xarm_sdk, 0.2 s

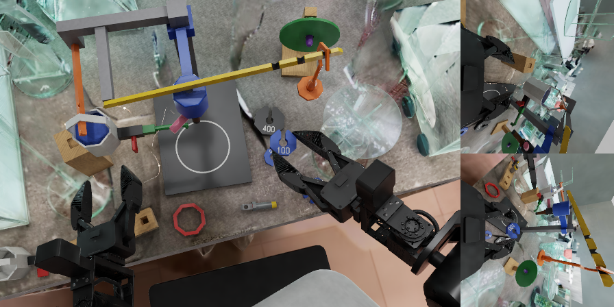R 365 -123 213, 79 46 -41, 50 -86 -2, 46. L 398 204 165, 94 -6 -34, 8 -93 37, 78. Camera 200 16 977, 22 -5 -97, -23 -97 0
right.set_servo_cartesian([364.8, -123.2, 213.2, -177.8, -65.8, 28.2])
right.set_gripper_position(422)
left.set_servo_cartesian([398.4, 203.8, 165.5, 132.9, -59.7, 47.6])
left.set_gripper_position(715)

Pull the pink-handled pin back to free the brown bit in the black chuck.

right.set_servo_cartesian([375.9, -151.7, 277.3, -180.8, -66.8, 34.3])
right.set_gripper_position(1)
left.set_servo_cartesian([378.8, 182.4, 190.5, 122.5, -47.3, 49.5])
left.set_gripper_position(346)
